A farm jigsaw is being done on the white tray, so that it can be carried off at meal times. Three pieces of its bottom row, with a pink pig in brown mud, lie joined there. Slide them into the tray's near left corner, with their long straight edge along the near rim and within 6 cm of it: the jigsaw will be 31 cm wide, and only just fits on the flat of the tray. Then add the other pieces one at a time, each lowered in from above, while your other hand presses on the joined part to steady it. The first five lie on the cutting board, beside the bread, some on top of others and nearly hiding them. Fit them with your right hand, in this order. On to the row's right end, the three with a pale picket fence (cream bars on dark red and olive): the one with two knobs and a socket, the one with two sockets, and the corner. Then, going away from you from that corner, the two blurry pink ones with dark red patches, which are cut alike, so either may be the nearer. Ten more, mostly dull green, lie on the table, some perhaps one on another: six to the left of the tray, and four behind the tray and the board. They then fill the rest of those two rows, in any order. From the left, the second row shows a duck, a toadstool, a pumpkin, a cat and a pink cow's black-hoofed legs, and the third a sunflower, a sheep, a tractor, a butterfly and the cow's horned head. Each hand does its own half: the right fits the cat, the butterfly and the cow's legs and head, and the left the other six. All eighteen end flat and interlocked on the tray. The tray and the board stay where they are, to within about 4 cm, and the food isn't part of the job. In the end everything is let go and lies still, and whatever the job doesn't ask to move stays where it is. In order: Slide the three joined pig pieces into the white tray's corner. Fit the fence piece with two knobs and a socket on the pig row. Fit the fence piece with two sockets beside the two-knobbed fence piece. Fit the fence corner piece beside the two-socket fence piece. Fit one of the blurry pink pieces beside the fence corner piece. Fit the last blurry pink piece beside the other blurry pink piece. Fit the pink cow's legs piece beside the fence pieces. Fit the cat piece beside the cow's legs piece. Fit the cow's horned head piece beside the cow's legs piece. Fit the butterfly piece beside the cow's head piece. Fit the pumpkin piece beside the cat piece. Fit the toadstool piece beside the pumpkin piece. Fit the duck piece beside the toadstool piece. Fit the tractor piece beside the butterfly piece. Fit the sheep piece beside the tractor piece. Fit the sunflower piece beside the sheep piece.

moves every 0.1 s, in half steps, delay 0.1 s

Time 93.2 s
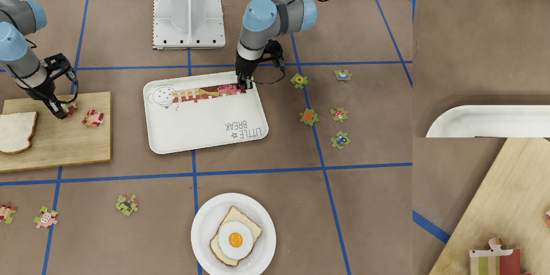C565 R399701361500600499562500422045 L542706392500600500520500402000

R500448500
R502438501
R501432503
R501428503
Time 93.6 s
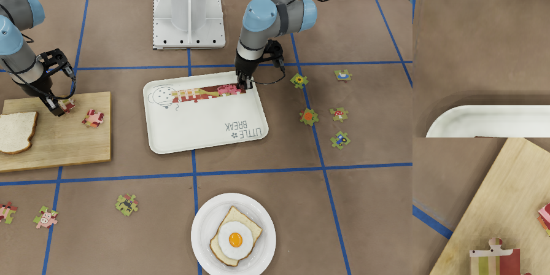C565 R399696361500600499562499422045 L542706392500600500520500402000

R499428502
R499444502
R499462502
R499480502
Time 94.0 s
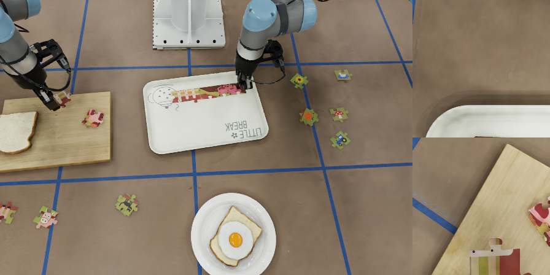C565 R399687361500600499562499422045 L542706392500600500520500402000

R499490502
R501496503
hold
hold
